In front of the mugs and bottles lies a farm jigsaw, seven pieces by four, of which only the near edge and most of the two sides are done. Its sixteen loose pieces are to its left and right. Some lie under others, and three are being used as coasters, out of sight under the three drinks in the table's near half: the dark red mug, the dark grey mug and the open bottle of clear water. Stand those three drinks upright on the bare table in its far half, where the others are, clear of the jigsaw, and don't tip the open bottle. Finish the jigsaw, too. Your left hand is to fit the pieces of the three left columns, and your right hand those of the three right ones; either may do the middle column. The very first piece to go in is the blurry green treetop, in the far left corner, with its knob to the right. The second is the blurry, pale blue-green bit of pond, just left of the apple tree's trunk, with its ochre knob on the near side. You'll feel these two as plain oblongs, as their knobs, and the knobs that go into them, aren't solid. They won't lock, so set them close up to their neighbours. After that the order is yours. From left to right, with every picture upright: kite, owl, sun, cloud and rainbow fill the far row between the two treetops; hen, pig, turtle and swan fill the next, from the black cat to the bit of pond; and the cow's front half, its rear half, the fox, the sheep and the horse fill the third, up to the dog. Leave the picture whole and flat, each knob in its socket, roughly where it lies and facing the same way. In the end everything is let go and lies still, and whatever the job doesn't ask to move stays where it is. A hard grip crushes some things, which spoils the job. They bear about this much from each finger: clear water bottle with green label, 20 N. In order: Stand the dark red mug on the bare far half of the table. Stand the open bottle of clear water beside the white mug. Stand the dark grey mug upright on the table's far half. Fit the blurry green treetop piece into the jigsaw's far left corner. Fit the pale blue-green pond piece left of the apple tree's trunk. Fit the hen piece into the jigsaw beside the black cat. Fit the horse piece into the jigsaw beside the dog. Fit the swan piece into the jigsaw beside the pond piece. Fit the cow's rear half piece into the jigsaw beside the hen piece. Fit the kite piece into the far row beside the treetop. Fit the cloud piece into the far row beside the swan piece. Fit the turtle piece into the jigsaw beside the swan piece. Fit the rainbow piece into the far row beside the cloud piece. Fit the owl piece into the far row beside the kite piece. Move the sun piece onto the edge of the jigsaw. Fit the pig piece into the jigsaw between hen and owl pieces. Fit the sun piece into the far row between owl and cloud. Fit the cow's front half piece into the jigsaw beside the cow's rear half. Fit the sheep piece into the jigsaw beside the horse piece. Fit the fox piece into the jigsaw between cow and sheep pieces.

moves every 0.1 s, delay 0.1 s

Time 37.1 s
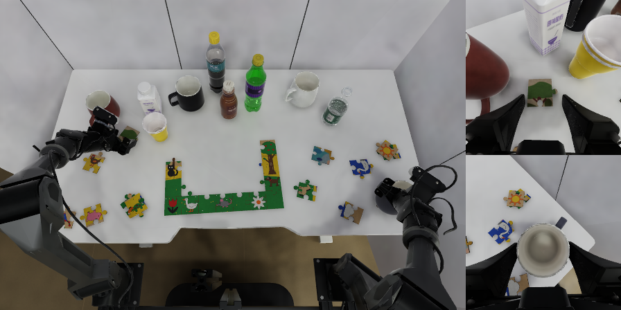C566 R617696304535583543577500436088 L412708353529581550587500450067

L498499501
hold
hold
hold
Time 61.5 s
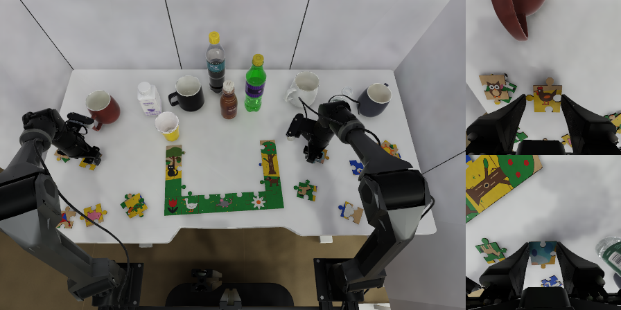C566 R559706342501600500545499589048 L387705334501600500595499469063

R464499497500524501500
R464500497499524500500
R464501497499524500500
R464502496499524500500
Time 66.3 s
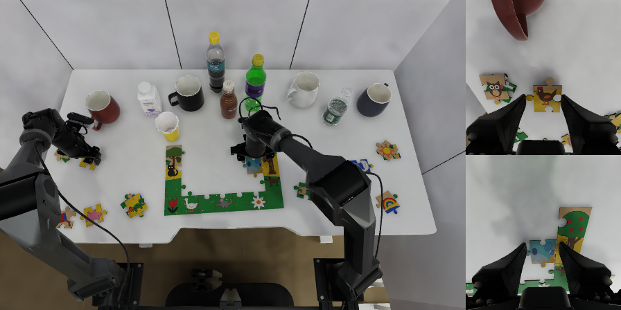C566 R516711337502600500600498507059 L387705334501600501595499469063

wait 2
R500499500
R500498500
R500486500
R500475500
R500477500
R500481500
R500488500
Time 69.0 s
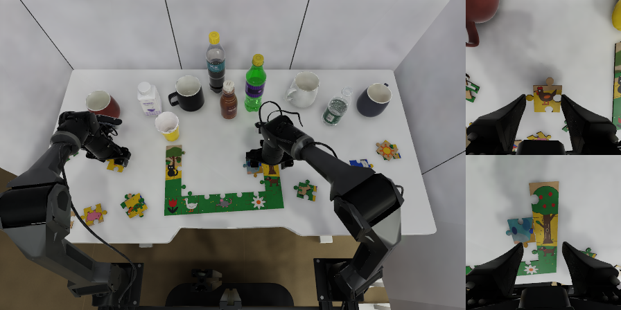C566 R528704328502600499600498501072 L410704331501600499598499478063

R523503487501508501500 L544501496501493500500
R523503487500507501506 L544501497500493500500
R523503487500507501500 L544500496500493500500
R523504486500507501506 L544500496500493500500
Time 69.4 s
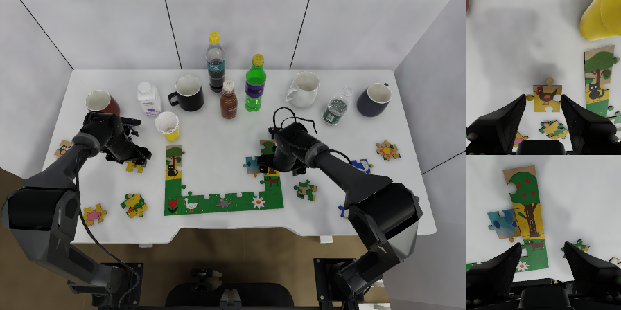C566 R535704323502600499600498495079 L425704330500600499599500485063

R523505486501507501505 L544500496500493500500
R523505486501507501506 L544499497500493500500
R523505486501507501500 L545500496500493500500
R522507486500507501500 L544502495499493500500
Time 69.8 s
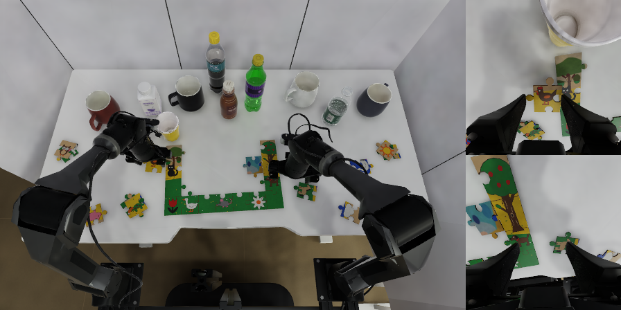C566 R544704318502600498599498488087 L441703329501600501600499493063

R521508487500507501500 L542504494498493500500
R514507491500506501500 L529505496498495500500
R511507493501505501500 L525507497498496501500
R509507495501504501500 L522509497498496501500
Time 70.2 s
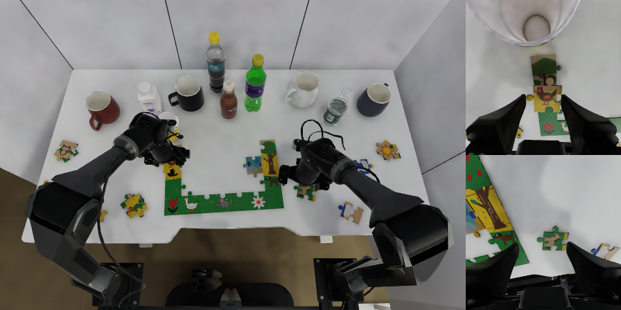C566 R550706314502600498599497483087 L452703329501600501600499498063

R509507495501504501500 L523509497499496501500
R507506496500504501500 L519509497499497501500
R506506496500504501500 L516509498
R505506497500504501500 L512510499499498500500
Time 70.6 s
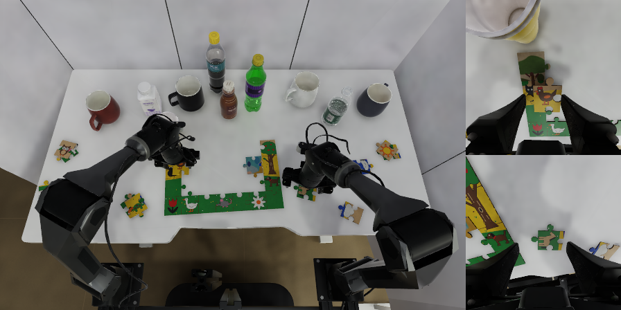C566 R552707313502600498598497480087 L459705327500600501600500502063

R505506497501504501500 L510510499
R505506497501504501500 L510510500499498500500
R504506497501504501500 L511510501500497500500
R504506498500503501500 L511510501
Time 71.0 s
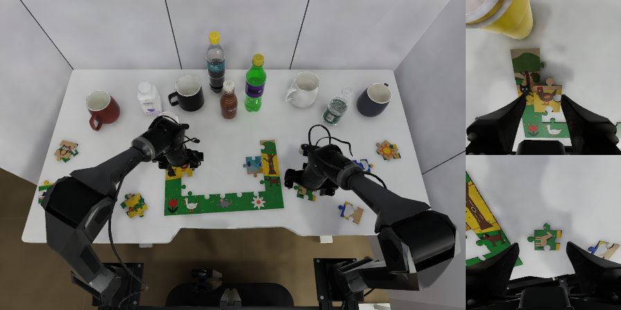C566 R554708312502600498598498479087 L460706327500600499600500504063

R503505499500503501500 L509508501
R502505499500503501500 L507506502
R501504499 L505505502
R501504499 L504505502
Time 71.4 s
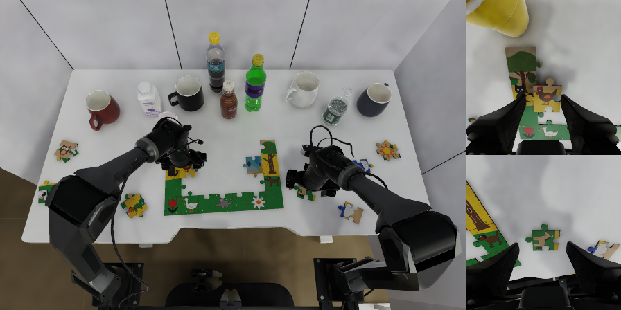C566 R554708312502600498598498478087 L462707327500600500600500506063

R501504499 L504505501
R501504499 L504505501
R500503499 L503503501
L501502501
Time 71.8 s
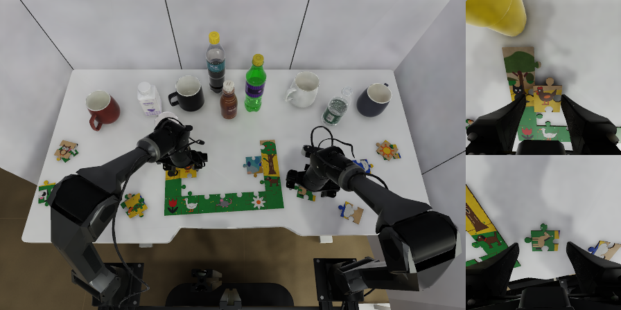C566 R555709311501600498597498477087 L463709327500600500600500506063

hold
hold
hold
hold
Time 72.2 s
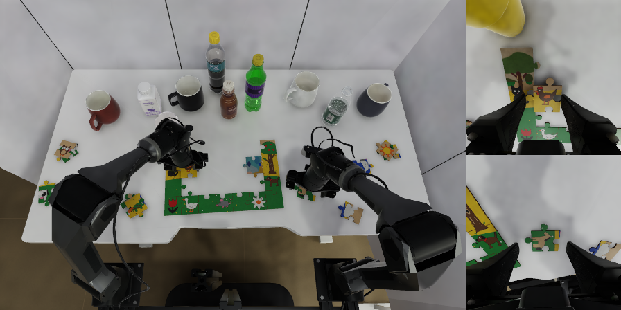C566 R555709311501600498597499476087 L463709327500600500600500506063

R500503501 L500501501
R500506502 L501502501
R500509502 L501502502
R500510502500501500500 L501502502
R500511502 L501502503
R500508501 L501502502
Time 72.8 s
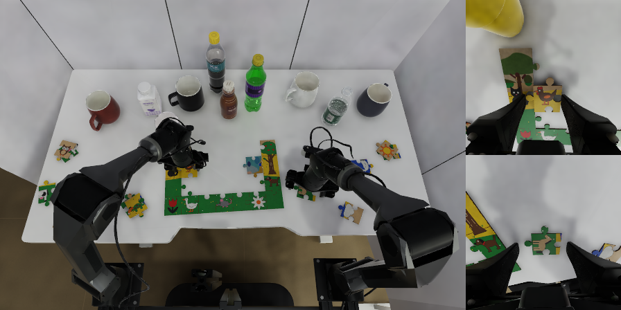C566 R554711312501600499597499475087 L463710327500600500600500506063

R500505500
R500502500
R501502500
hold
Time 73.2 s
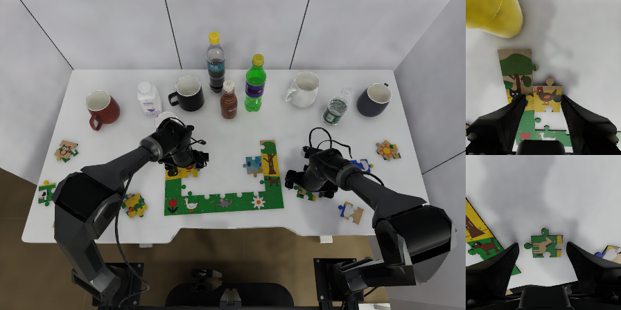C566 R554712312500600499597499475087 L464710328500600500600500506063

hold
R500501500499500499476 L500500501500500500514
R500501500499500499476 L500500501500500500510
R501501499499500499488 L500500500500500500505
R501501499499499499495
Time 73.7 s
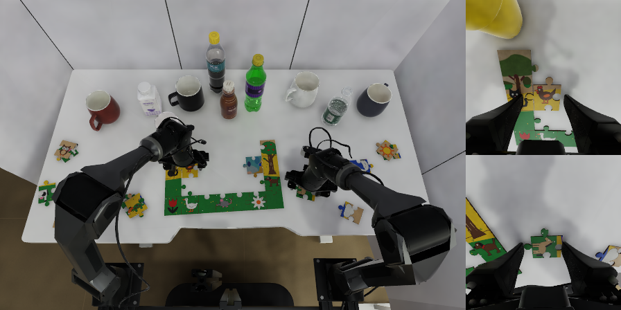C566 R554712313500600499597500474069 L464710328500600500600500506073

R501501499499499499495
R501501499499499500495
R501501499499499500505 L499499500
L499498500
R501488499 L499487500
R501476499 L499475500
R500477500 L499477499
R499482501 L499483498
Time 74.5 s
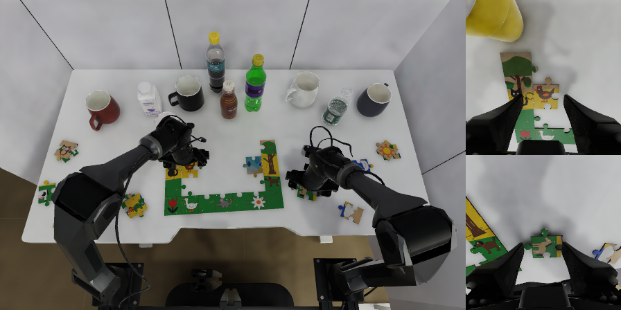C566 R555709312501600497597498474069 L464706329500600500600500506073

R499490501 L499491498
R499492501 L499494498
R499492501 L499494498
R499494501 L499494498
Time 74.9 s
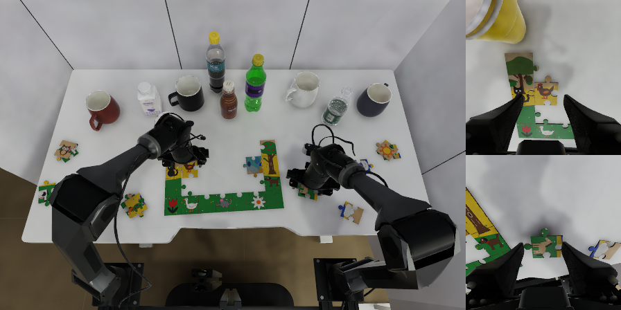C566 R555707312501600498597499474069 L464705329500600500600500506073

R499496501 L500495499
L500497499
hold
hold
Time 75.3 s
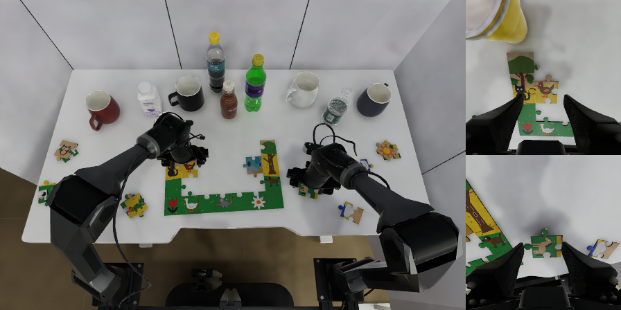C566 R555707313501600498597499475069 L464704328500600500600500506073

hold
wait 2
R493499501500492500500 L499494501502501500500
R487497502501484500500 L498488502504503500500
R482497502500477500500 L498483503506504500500
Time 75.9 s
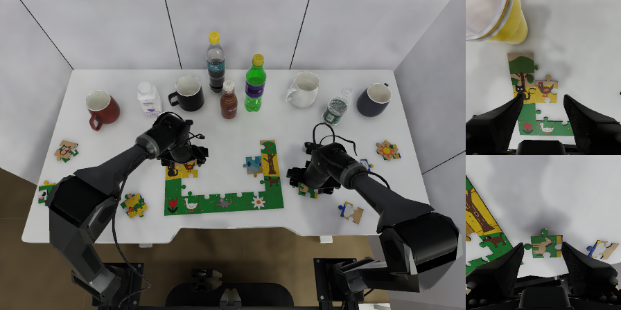C566 R554706313500600499598499478069 L464703329500600501600500506073

R481499501500475499500 L497482504507504501500
R481501501499474499500 L496482504507504501506
R481502501499474499500 L495483505507504501506
R481502501499473499500 L494484505507504501506
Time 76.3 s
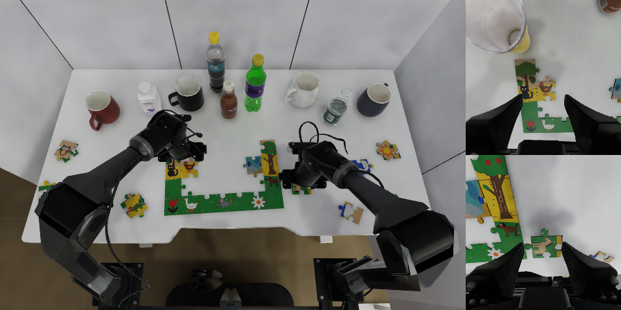C566 R546704314500600500600500508069 L463695331501599510600499502078

R481502501499473499500 L494484506507505501500
R481503501499474499500 L494485507507505501500
R481503500499474498500 L493487508507505501500
R481504500499474498500 L492488511507504500500
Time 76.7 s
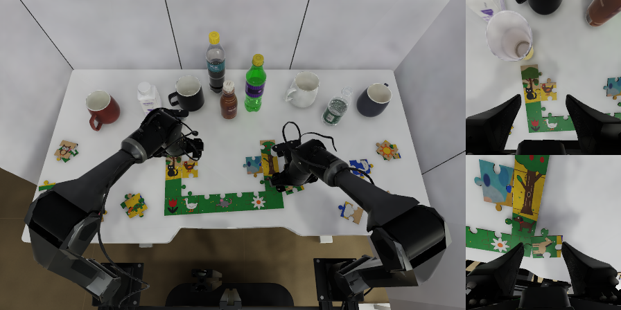C566 R540704314499600500593500537069 L461690332501598517600500497081

R481503501499473499500 L491488514508504500500
R482503502499473499500 L490490516509504500506
R482503501500473499500 L489490517509504500506
R481504501500474498500 L489493518509504499505
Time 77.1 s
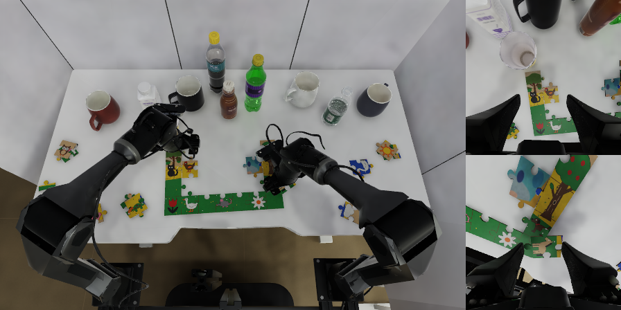C566 R533704315499600500578500562069 L459686336502597525600500492087

R481504501499474498500 L488495519508504499500
R481505501499473498500 L488497520508504499500
R482505501500473499500 L488497520509504499500
R482506501500473499500 L488498520509504499505
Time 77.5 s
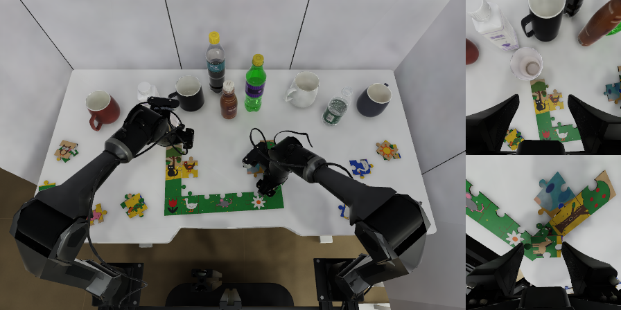C566 R526704315499600500558500582069 L455684341504595532599500488089

R482508502500473499500 L488499520509504499505
R482510502500473499500 L488499520509504499500
R484511501499475499500 L489499518508504499500
R488509501500482499500 L493499513506503499500
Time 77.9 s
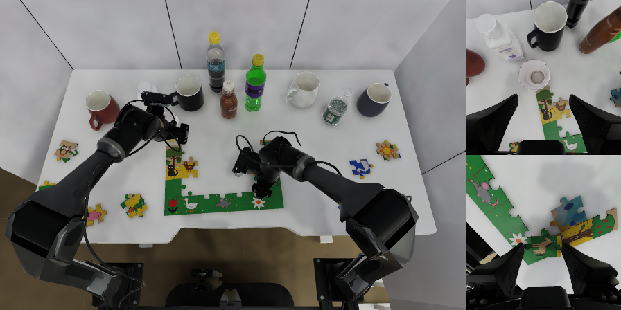C566 R521706316499600500531500595069 L451684346506592540599501483093

R490509501500484499500 L495500511506502498500
R491509501500484499500 L496500510506502498500
R492510501500483499500 L496500510506502498500
R492510501500482500500 L496500510506502497500
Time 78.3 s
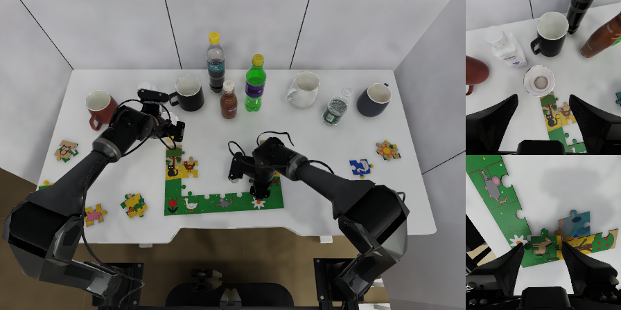C566 R519707315500600499515501599069 L449684349507589544598502480093

R492510502500481500500 L496500510506502497500
R492510502501482500500 L496500510506502497500
R493508502501488501500 L498500508504501498500
R494506502501494501500 L499500505503500498500
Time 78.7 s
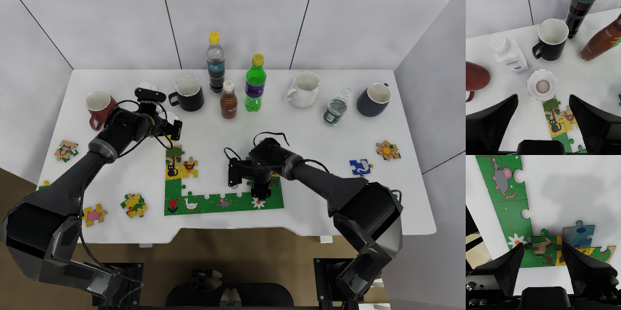C566 R517709315501600498496502600069 L447684351510587548597501478093

R496505502 L500500503
R496505501 L500500503
R496505501 L500500503
R496505501 L500500503
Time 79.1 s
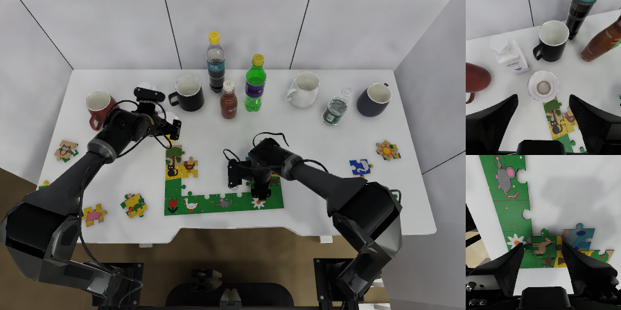C566 R517709315501600499495501600069 L447684351510587548597501478093

R497504501
R499502500
R499501500
hold
